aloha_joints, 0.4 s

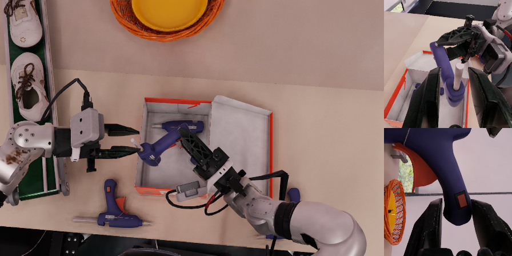R joints -82 -53 110 -18 -6 24 -52, 318 21 238, 59 79 18, -16 -10 98, 27. L joints -67 94 -58 -9 -81 9 -54, 278 100 284, 24 -91 -34, -97 -26 2, 24. Camera 78 -32 1002, 32 5 -95, 14 -99 0
[-1.164, 1.642, -1.009, -0.152, -1.409, 0.152, -0.949, 0.29, -1.435, -0.932, 1.922, -0.317, -0.106, 0.415, -0.908, 0.33]

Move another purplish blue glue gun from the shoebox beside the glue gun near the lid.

[-1.102, 1.723, -1.016, -0.060, -1.448, -0.006, -1.114, 0.30, -1.467, -0.988, 1.917, -0.327, -0.075, 0.318, -0.866, 0.00]
